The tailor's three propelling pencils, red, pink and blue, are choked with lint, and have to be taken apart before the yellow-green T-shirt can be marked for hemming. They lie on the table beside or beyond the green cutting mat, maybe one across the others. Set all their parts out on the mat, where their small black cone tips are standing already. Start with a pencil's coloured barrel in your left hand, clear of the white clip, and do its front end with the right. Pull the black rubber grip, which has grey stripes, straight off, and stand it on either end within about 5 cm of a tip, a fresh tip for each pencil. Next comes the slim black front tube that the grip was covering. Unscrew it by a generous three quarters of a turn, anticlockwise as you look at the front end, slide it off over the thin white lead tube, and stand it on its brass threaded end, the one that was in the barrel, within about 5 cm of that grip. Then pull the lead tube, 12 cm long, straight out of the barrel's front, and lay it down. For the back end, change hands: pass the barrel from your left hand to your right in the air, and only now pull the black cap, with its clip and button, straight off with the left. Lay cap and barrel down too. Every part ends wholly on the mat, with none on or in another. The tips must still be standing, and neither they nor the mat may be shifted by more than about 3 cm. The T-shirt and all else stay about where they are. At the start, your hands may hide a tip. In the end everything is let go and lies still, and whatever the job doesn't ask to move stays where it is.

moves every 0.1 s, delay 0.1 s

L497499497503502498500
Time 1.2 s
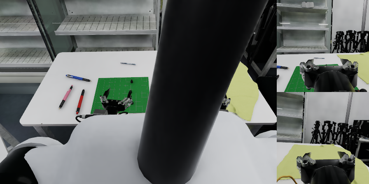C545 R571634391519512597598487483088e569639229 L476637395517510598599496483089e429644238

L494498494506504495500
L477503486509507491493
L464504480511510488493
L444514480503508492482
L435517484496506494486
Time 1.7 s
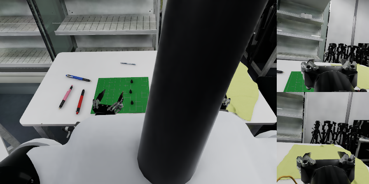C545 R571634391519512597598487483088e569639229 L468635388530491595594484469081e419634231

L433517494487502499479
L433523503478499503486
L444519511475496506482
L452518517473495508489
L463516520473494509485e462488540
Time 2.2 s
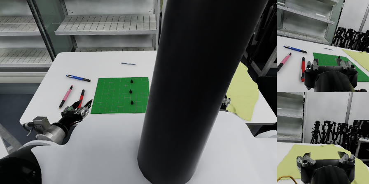C545 R571634391519512597598487483088e569639229 L436647387529525593594473478053e400617230

L467513524475493511490
L478515525478495510489
L482517526480495508494e465485569
L488515520486497505500e470476554
L492510514492499505500
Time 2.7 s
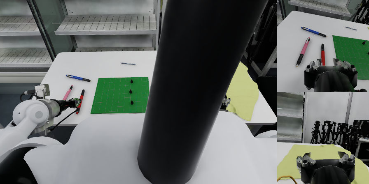C545 R571634391519512597598487483088e569639229 L422657397513565575598480500038e383613255

L498509506496499502500
L501502503e495493507
Le496492502
hold
L500502499
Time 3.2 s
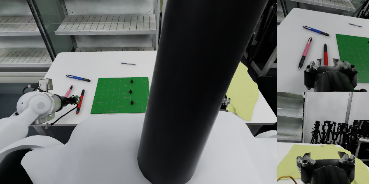C545 R571634391519512597598487483088e569639229 L421659400510569572599483502038e378609263

L500502499
hold
hold
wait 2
L501508503500500500494
L501516506500500500494
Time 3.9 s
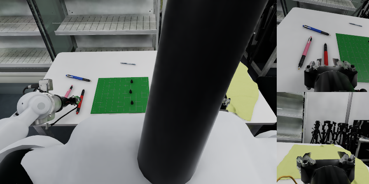C545 R571634391519512597598487483088e569639229 L421660400510569572599484502037e378608263

L502519510500500500492e494491515
L502518512500500500495e492488518
L500514508500501501494
L501510506
L501503504500500500472e493487510
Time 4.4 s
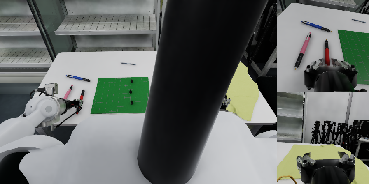C545 R571634391519512597598487483088e569639229 L421669404510569572599484502027e377607268

L501501501500500500473e490479510
L499501500500500501484
L500500500500500500486
L501500500499500500486
L501500500499500500486
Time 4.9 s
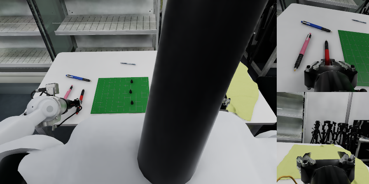C545 R571634391519512597598487483088e569639229 L421669404510569572599484502015e375603271

hold
hold
hold
L500494500
L500488500
R495501502500496502500e529497503 L511476503504509502490e490472504
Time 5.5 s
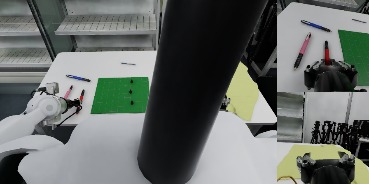C545 R571634391519512597598487483088e570639229 L421669404510570571599483502015e374602271

R490501504500493504500e542495504 L521466505508516505490e488462506
R471502510499484509490 L540469507514526508490
R455503515499476514490 L559476508518534508490
R444502518499473516482e537504526 L566485504519536505490
R436504520499472517487e533510537 L564486505521534503490
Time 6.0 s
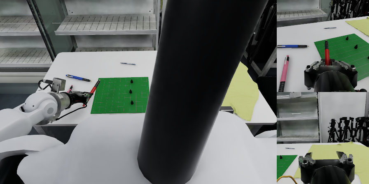C545 R555635395488515598599505511078e585639235 L441656407536556575591498458015e372595274

R429504519498470517481 L560488502522532501490
R430505518497470517487 L558486501523531498490
R431503517496470517481 L550485500524530496490
R432503515496471517487 L544485500525528494490
R438502513496471517483 L530489501522523493490
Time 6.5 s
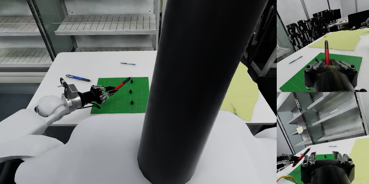C545 R517636402434507575572537559051e595646260 L472649406578525558552526419015e378610282

R443503512495472516488 L522492502519519492490
R463503511496480510491 L509495505512510495490
R477503509497487507500 L502498505505504498490
R490502505498494503500 L499498502
R497502503e505498508 L500497502e504506499
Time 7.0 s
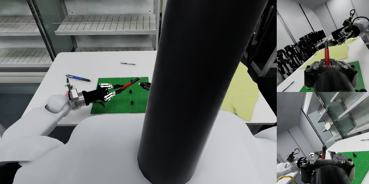C545 R496635405411495546536553577035e593650285 L480646406591507541535542416015e386622291

Re506497503 L500497501e504505498
L499497502
L499498501
L499498501
hold
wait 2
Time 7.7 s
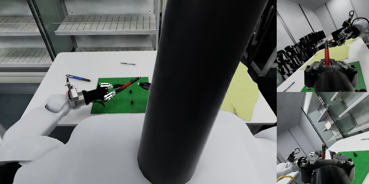C545 R496636405411495545536553577035e594650287 L480646407591506541535542416015e387623291

hold
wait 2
R492497505500500501500
R484494510
R481494509501499501490
R485497507500499501490
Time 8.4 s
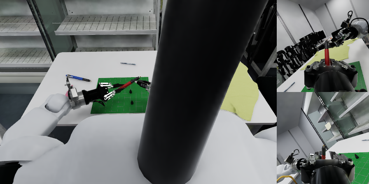C545 R492634407411494545535553577033e592650289 L480646407591506541534543416015e387623291

R492499504500500500468e501499508
R497499501500500500474e504498504
R499500499500500500485
R499500500500500500488
R500500500500500500488
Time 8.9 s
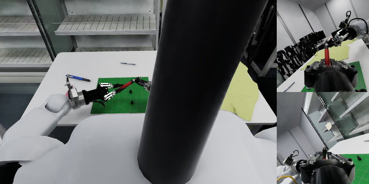C545 R489634409411494545535553577013e592650292 L480646406591506541534543416015e387623290

R500500499500500500488
R502498500 L499501500
R505495500 L497502500
R515489500 L492506500e503505496
R523484501e521490501 L488510501e504506495
R523483502e523488502 L487511501
R519485501 L488509501
R510492500 L493505501
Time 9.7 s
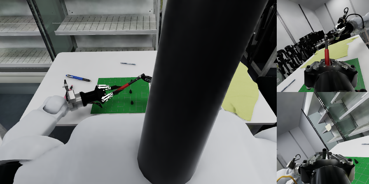C545 R497628409411494545535554577014e598647293 L477648406591506540534543416015e388625289

R504497500 L497502501
hold
hold
R500508507504497492490
R502516515509496484490
R497530530513492473490
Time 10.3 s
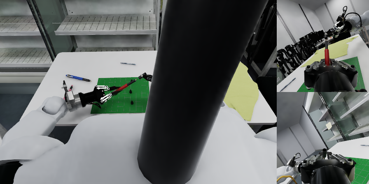C545 R498629411409499542537547580014e601644298 L475649406591506541534542416015e388625289

R488543537514488465490e515464572
R486541541511486464490e506458580
R485538536507484466490
R484534531504483469490
R485531528502483471490
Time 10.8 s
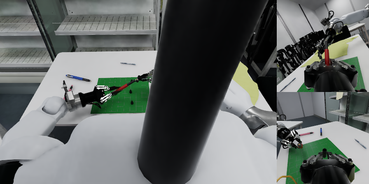C545 R491649426414545523529507595014e603627330 L475649406591506541534542416015e388625289

R491530520500488479490
R496528513499493487490
R501527505499497494490
R500518503
R501511501
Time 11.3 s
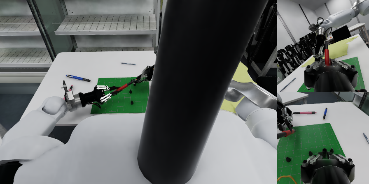C545 R487662433426566511514500599014e592615349 L475649406591506541534543416015e388625289

R499509499
R498504500500500500516
R499502500500500500516
R499502499499500500512
R499502499
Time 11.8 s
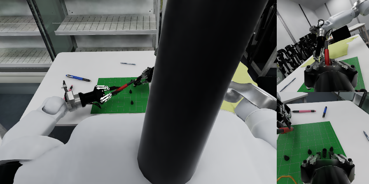C545 R487664433426566511514500599026e591616349 L475649406591506541534543416015e388625289

hold
hold
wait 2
R503496499
R506492499
R513481495500503505500
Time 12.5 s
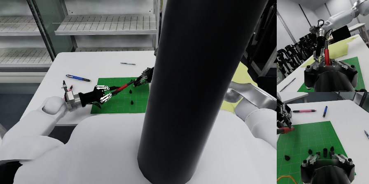C545 R487664432426567510514501599027e593617347 L475649406591506541534543416015e388624289

R518472492499507510500
R522473478494512519500 L500499499502501503490
R520473466490515527500 L500497499503502506490e500500501
R522477453484516531500 L501492498505505510490e498496504
R519474445480516533500 L502487497507507512490
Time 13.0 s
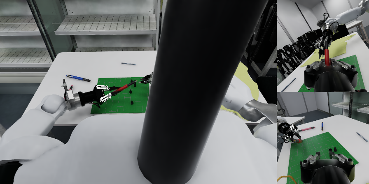C545 R497651423411541519529521593027e605625328 L475649405592511538529547417015e387623290

R517473440474515534500e522523417 L502482495508509514490
R514473437469513534500e519513417 L502480493509511516490
R508476443464511529500 L504479491510513516490
R501476448461509526500 L505479489509515515490
R492475462462510522500e498503447 L504480490509516513490
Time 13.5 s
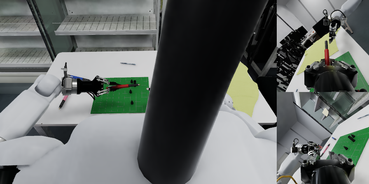C545 R505637396406503533521583552027e614637290 L476641401592532523499562421015e384617296

R485479472461510517500e503496463 L503481491509516512490
R477484486466508512500 L503487495507513510490
R471489495472507509500 L503490497506511507490
R471493505485505505500e493507516 L501496499503507504490
R473494509495501502500e495505524 L500498501501503501490
